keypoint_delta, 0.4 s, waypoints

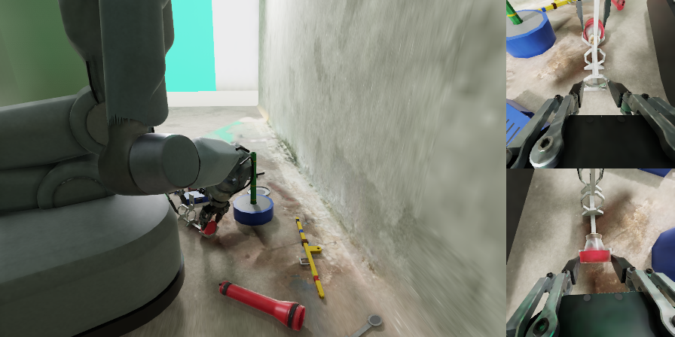R -150 516 789, -31 91 29, 69 0 73, 55. L -275 518 907, 56 64 -52, -69 0 -73, 44. Camera 558, 0 36 93, 100 0 0

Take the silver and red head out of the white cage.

R502483497527500529471500470 L500500500530500532470500468
